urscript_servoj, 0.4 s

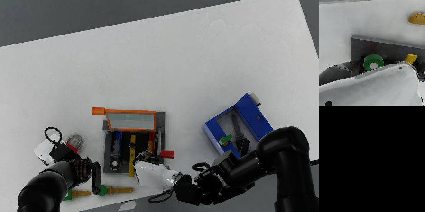R joints 70 -8 -31 98 -139 14 -34, 307 12 46, 37 -4 -93, 10 100 0, 47, tips -18 111 203, -18 180 219, -32 110 174, -53 115 167, -72 125 156. L joints -86 1 65 -70 -9 28 29, 409 258 30, -5 -25 -97, 80 57 -19, 77, tips 28 97 189, 29 205 194, 39 126 148, 60 131 142, 81 134 135. Camera 170 16 1276, 25 -6 -97, -24 -97 0
servoj([1.2258, -0.1336, -0.5411, 1.7127, -2.4322, 0.2473, -0.5848]) # right
rq_move(119) # right
set_thumb([-0.018, 0.111, 0.203]) # right
set_index([-0.018, 0.180, 0.219]) # right
set_middle([-0.032, 0.110, 0.174]) # right
set_ring([-0.053, 0.115, 0.167]) # right
set_little([-0.072, 0.125, 0.156]) # right
servoj([-1.4974, 0.0093, 1.1279, -1.2142, -0.1489, 0.4839, 0.5117]) # left
rq_move(22) # left
set_thumb([0.028, 0.097, 0.189]) # left
set_index([0.029, 0.205, 0.194]) # left
set_middle([0.039, 0.126, 0.148]) # left
set_ring([0.060, 0.131, 0.142]) # left
set_little([0.081, 0.134, 0.135]) # left

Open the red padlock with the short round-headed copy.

servoj([1.2235, -0.1323, -0.5428, 1.7118, -2.4340, 0.2467, -0.5848]) # right
rq_move(124) # right
servoj([-1.4776, -0.0041, 1.1276, -1.1902, -0.1503, 0.4824, 0.5157]) # left
rq_move(7) # left
set_thumb([0.029, 0.098, 0.189]) # left
set_index([0.029, 0.204, 0.194]) # left
